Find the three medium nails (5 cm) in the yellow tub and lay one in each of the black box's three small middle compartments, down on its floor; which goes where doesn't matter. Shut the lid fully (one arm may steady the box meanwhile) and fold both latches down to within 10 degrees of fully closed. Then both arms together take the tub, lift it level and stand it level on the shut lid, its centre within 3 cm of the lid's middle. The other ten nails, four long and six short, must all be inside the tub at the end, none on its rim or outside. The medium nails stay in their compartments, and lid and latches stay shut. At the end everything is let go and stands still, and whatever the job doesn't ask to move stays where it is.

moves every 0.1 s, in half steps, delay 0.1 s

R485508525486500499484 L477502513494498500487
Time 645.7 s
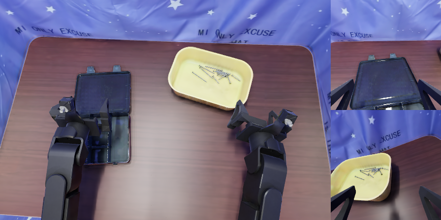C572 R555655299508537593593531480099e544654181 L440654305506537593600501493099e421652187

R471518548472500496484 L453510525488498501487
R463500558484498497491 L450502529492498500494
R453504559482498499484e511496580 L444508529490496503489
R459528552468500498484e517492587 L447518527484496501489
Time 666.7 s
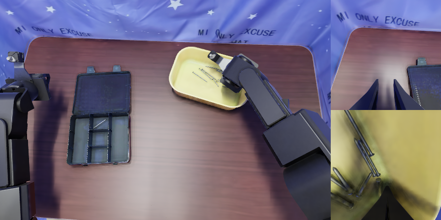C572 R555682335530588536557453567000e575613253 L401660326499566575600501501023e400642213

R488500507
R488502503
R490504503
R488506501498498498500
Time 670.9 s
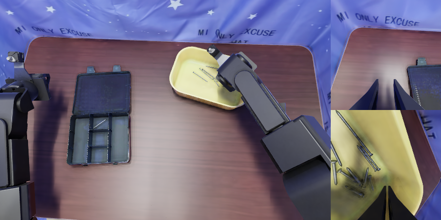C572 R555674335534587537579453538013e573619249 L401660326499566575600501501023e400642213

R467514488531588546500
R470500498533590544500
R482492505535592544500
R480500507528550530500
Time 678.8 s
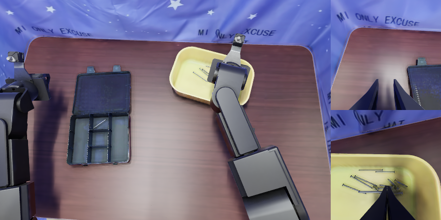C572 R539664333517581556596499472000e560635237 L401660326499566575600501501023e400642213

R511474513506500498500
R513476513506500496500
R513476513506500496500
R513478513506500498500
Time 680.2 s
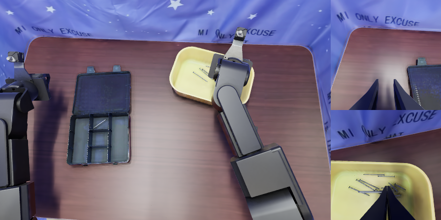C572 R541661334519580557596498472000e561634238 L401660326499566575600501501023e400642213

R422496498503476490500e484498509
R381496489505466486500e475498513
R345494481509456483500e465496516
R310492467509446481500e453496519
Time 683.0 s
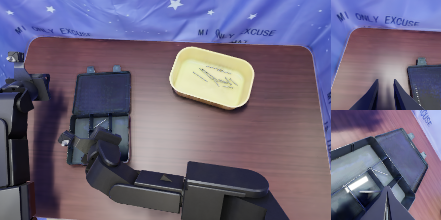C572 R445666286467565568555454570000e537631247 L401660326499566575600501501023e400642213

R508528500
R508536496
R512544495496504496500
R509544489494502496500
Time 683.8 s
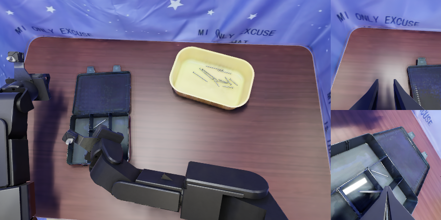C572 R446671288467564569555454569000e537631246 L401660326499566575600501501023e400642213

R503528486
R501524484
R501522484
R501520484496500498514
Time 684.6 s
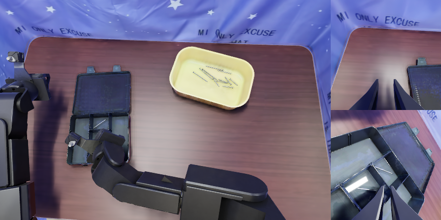C572 R446674286467565568555454570010e537632245 L401660326499566575600501501023e400642213

R500454506
R521436519500506506500
R544426540501516510500
R567436552501522510500
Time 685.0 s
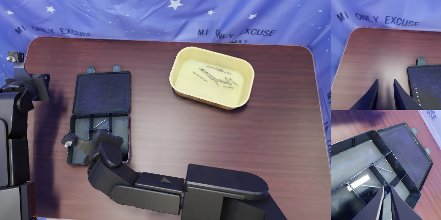C572 R448667286469567567559458569010e539632245 L401660326499566575600501501023e400642213

R571450550498522508500
R560458541498518506500
R536464532502510506500
R532468530502508504506
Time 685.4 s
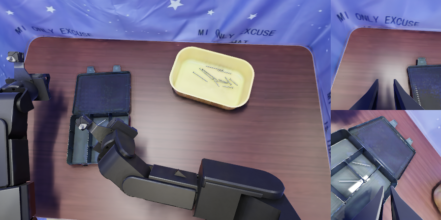C572 R458662291475568568568462563010e545631246 L401660326499566575600501501023e400642213

R536470528502510504506
R538468532504510504500
R534470530502508502500
R528472528502508502500
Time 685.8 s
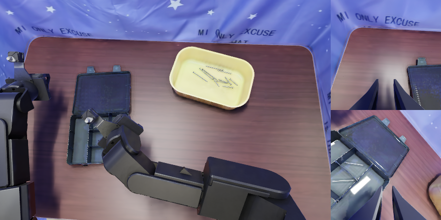C572 R462660293477570568571464560015e548630247 L401660326499566575600501501023e400642213

R526472527504508504500
R527474524504506504500
R527476524504506502500
R527478524502508502500
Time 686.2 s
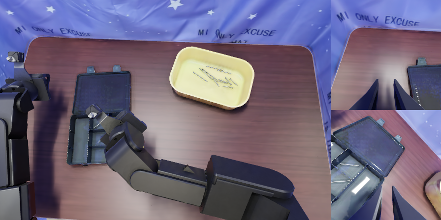C572 R465658294478570568574466558015e549630247 L401660326499566575600501501023e400642213

R521476523504506502500
R517478521
R517482519
R515482519
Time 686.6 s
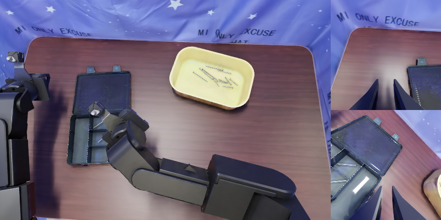C572 R465657295479570568575466557015e550630247 L401660326499566575600501501023e400642213

R515482519
R515482519
R511486515
R504492508
R502496502
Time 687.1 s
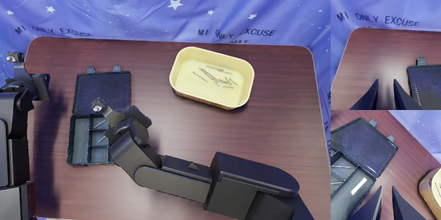C572 R467655297480569570575465556015e551629248 L401660326499566575600501501023e400642213

hold
R509500514500504500500e504498500
R533504544498514502500e508500500
R569510584494530504500e516500497
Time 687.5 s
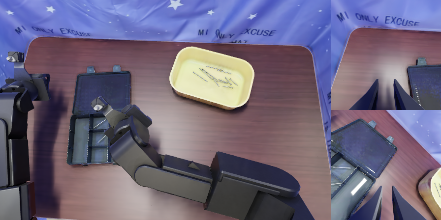C572 R468654299480568570578467554015e552629247 L401660326499566575600501501023e400642213

R613522618488546507500e522500495
R652534631484556509500e527502490
R682544630483562511500e529504488
R701556611481566515500e527506486
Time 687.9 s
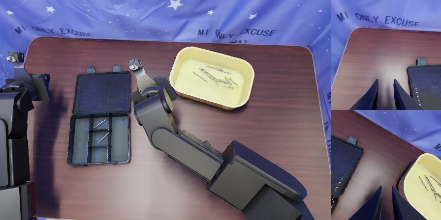C572 R494657324498573568594479526015e556629246 L401660326499566575600501501023e400642213

R709570584477566517500e527506484
R701578553475562519500e523508483
R682582526477556519500e519508483
R648578503479548519500e515508485
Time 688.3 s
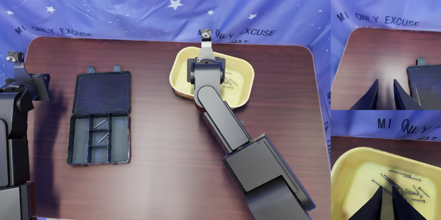C572 R532668338512582556599495486015e561630243 L401660326499566575600501501023e400642213

R610570490481536515500e509508487
R565550486486522509500e504506492
R523530489492510504500e502504496
R502516492
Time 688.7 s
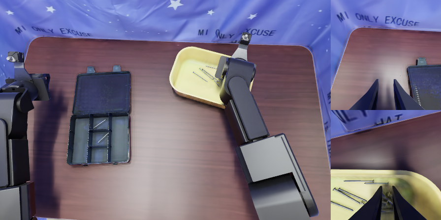C572 R547676337515587547595500469015e562631242 L401660326499566575600501501023e400642213

R498512494
R498512494
R498512494
R498512494
R498510496
R498506496
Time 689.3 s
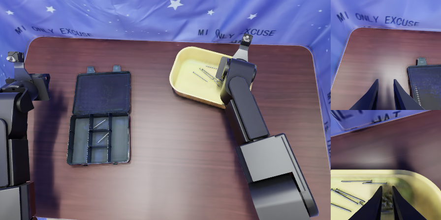C572 R548677337515587546595500468015e562631242 L401660326499566575600501501023e400642213

R496504496
R496504498
R496502498
R496502498
hold
R498502506500498500500
R499504512
R501504510
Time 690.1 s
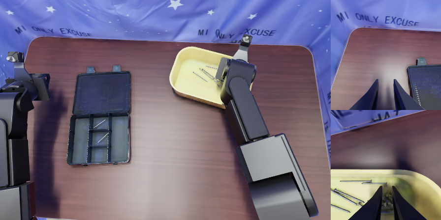C572 R548679336515588546595500469015e562631242 L401660326499566575600501501023e400642213

R499496510
R497494510
R497498510
R499502510
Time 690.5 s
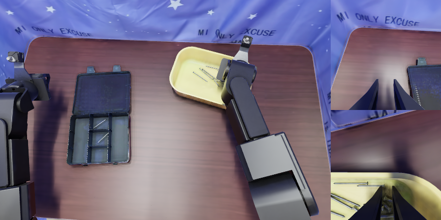C572 R549680337515588545595499469015e562631242 L401660326499566575600501501023e400642213

R499500510
R497498510
R495494510
R492490508
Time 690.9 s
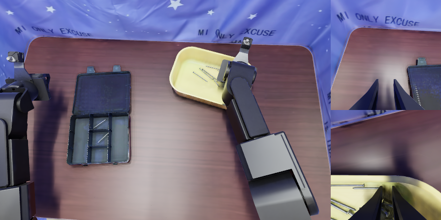C572 R550682337516588545595499469015e562630243 L401660326499566575600501501023e400642213

R492490508
R492490508
R494492508
R500494506
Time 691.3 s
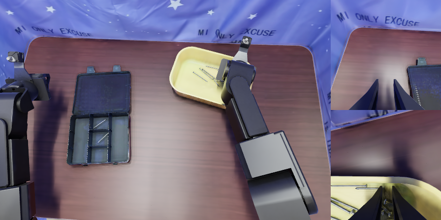C572 R549681338515588546595500469015e562630243 L401660326499566575600501501023e400642213

hold
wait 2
R496502498
R490504499502498500500
R490504499
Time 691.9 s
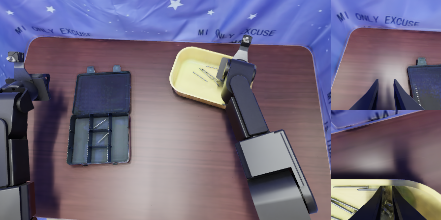C572 R549680339515587547595500469015e562630243 L401660326499566575600501501023e400642213

R492504496
R496506494
R496506494
R496506496
R498510496
R498510496
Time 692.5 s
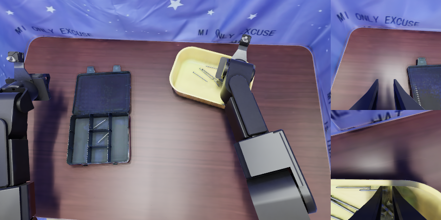C572 R548680339515587548595500470015e561630243 L401660326499566575600501501023e400642213

R502512496
R502514494
R501516490496500500500
R501518488
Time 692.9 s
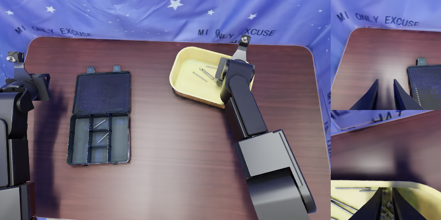C572 R548681339515587548595500470015e561630243 L401660326499566575600501501023e400642213

R501518488
R501518488496502500494
R501518488496502500494
R501516488496500500495
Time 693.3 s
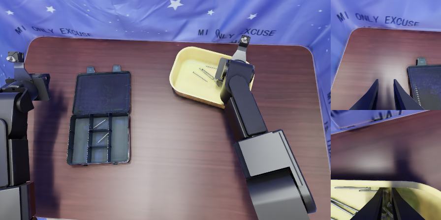C572 R548682339515587547595500470008e561630243 L401660326499566575600501501023e400642213

R501514488
R501514490
R501514490
R501512490498500500494
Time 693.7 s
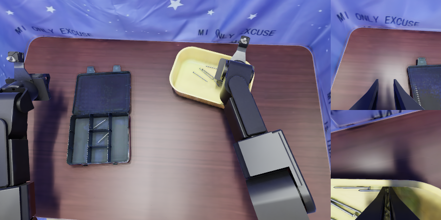C572 R548682339515587547595500470006e561630243 L401660326499566575600501501023e400642213

R501512490498500500494
R502512492
R502512492
R502512492
R502510492
R502488496
R502464498
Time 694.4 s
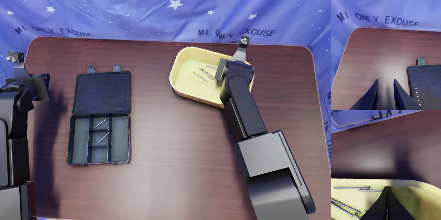C572 R547682338514588546595501470000e561631243 L401660326499566575600501501023e400642213

R496448498504496496500
R492434502510492493500
R494446508510492495500
R501462516510496497500
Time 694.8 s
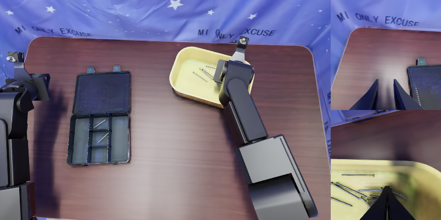C572 R545676335512588545596501472000e562631241 L401660326499566575600501501023e400642213

R509476514506498496500
R511480511506500496500
R511480511506500496500
R509480512506498496500
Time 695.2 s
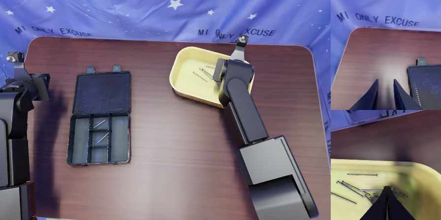C572 R545676335513588546596501473000e563631241 L401660326499566575600501501023e400642213

R507482512
R505484510
R500488508
R500490506
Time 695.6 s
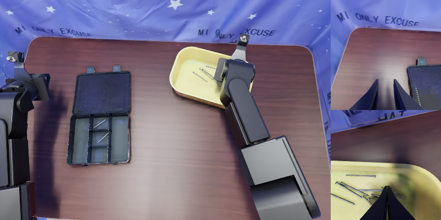C572 R546675335513588546596500473000e564631241 L401660326499566575600501501023e400642213

R500492506
R502492506
R502494506
R502494504
R500496502
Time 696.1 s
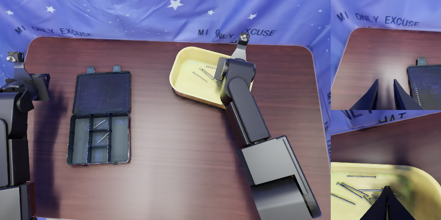C572 R546674336514587547596499473000e564631241 L401660326499566575600501501023e400642213

hold
hold
R490494507502496498500e498498504
R465476522510482493500e495492512
R426450542521464485500e491484523
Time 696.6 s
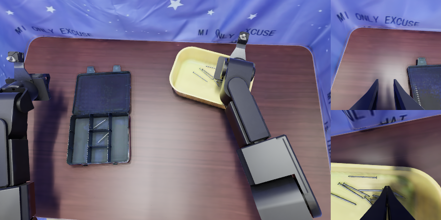C572 R544673338513586550598498478000e563630243 L401660326499566575600501501023e400642213

R383424553533446478500e486478531
R335406552541428474500e478472539
R293400532545416473500e472466544
R254406500545404473500e465462548
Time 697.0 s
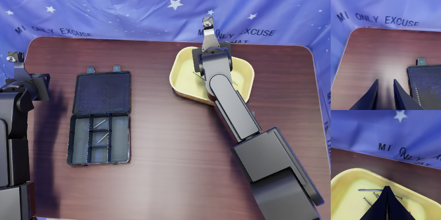C572 R517656348498566575595477523000e562624249 L401660326499566575600501501023e400642213

R231418457544394471500e459458548
R230440409540390470500e459456548
R250470362534388470500e458454544
R282502324526388468500e458454540
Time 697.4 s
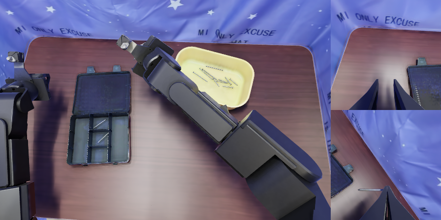C572 R465644333449549570545446571000e556615258 L401660326499566575600501501023e400642213

R328532304520392467500e458456536
R378552297512400467500e460458532
R429564308506410468500e464460528
R468564330502422470500e467466522
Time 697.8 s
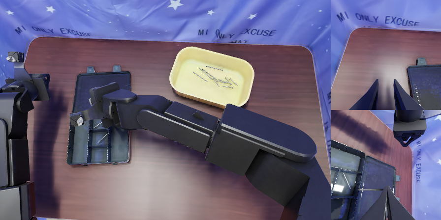C572 R440657290426563521467437571000e549606265 L401660326499566575600501501023e400642213

R494558364498440472500e471472518
R502542400499456480500e475480513
R498520438499474490500e480488507
R492502472500488496500e486494505
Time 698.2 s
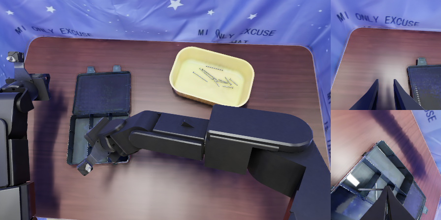C572 R442665274432573502442444560000e547603267 L401660326499566575600501501023e400642213

R487494489
R484492493
R486494495
R486494495
R486494495
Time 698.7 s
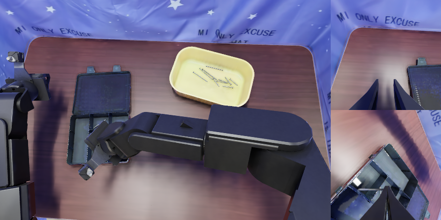C572 R442665272432573501441445559000e546602268 L401660326499566575600501501023e400642213

R490494497
R496498500
R498498502
hold
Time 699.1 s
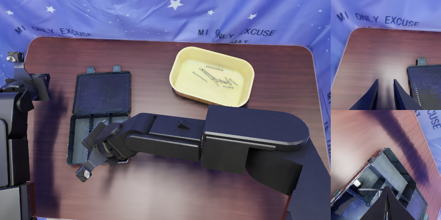C572 R441665272432573500441444558000e545602268 L401660326499566575600501501023e400642213

R500510500
R502522500
R502532500
R504540496
R501540490
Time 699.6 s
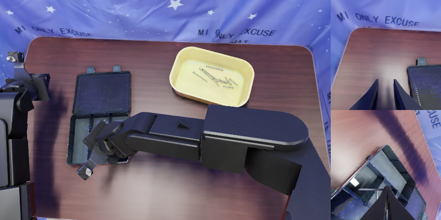C572 R441667274431572502441442557000e544602268 L401660326499566575600501501023e400642213

R503542484
R503538484
R503534486
R501530486
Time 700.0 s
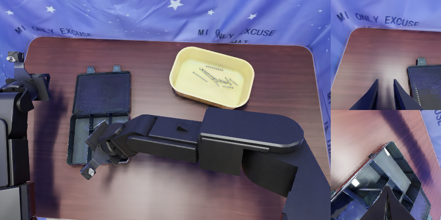C572 R441671274431572501441443557000e544604267 L401660326499566575600501501023e400642213

R501528486
R501526484
R501522486
R501520486
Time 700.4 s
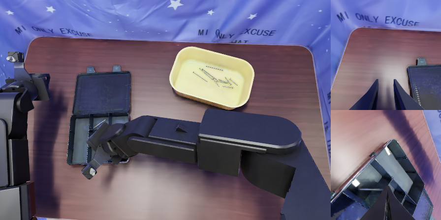C572 R441672274431573501441443557000e543605267 L401660326499566575600501501023e400642213

R501518486
R501516486496500500514
R501516486496500500511
R503518486496502498508
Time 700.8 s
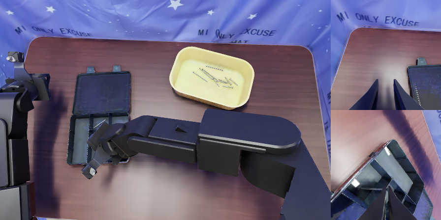C572 R441673274431572501441443557010e543605267 L401660326499566575600501501023e400642213

R503514488
R500476494
R500446500
R506448496490510503507 L512508503496500498500
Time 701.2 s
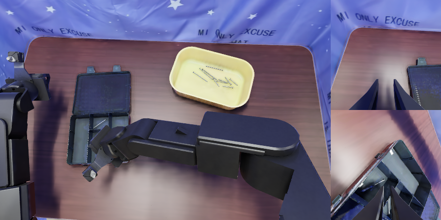C572 R441671269433574499441447561011e544606266 L401660326499566575600501501023e401642213

R514460505484522501507 L526514506494498498500
R534486502480526495510 L533516510494498498500
R538496492478528495508 L545518511492500498500
R529496486478528497505 L541522508490498499500
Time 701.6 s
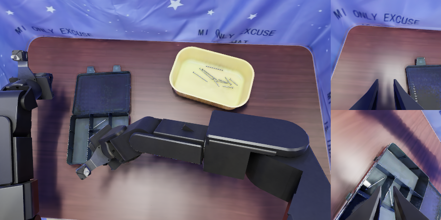C572 R445669269436577500450458575022e548608265 L404662327497569572600501503023e403643215

R524494491478528499500 L537518510492498496500
R522492495478528499500 L539518510494498498500
R526494495478528497500 L539518510492498498500
R528498492476526497500 L541520510492500496500
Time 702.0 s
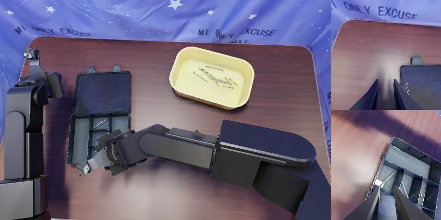C572 R449669267439579500465473590022e553613261 L409665328496573568600501505023e407644218

R528498492476526497500 L537518512494498498500
R520496501488518499500 L524512507
R520494499490516499500 L524516505
R522494499486518497500 L518518507496500498500
